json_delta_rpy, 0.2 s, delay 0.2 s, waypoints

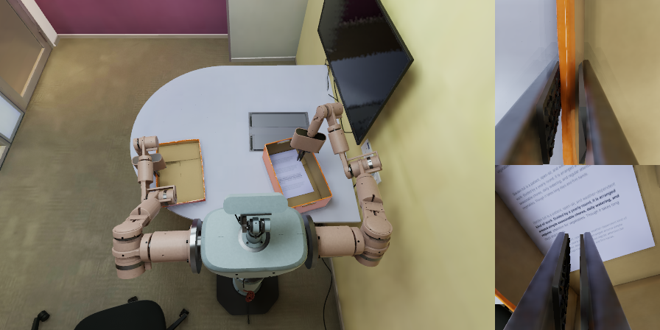R 510 -281 193, -15 13 -98, -23 -97 -10, 5. L 517 513 30, 1 0 -100, 13 -99 0, 9. Camera -176 35 1413, 47 -3 -88, -3 -100 1

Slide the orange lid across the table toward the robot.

{"right": {"position": {"x": -1.8, "y": 17.1, "z": 1.7}, "rotation": {"roll": 1.1, "pitch": 1.4, "yaw": -4.1}, "grip": 0.00}, "left": {"position": {"x": -19.6, "y": -26.3, "z": -0.6}, "rotation": {"roll": 0.0, "pitch": 0.5, "yaw": -1.0}, "grip": 0.00}}
